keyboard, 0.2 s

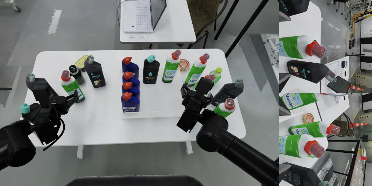R 275 647 368, 44 44 78, 87 0 -49, 93. L -310 648 354, -4 43 90, 100 -1 5, 97. Camera 851, 2 88 47, 100 -2 0

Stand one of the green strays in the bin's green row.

R> d4 r1 w1 i1 e3 l1 L> x1
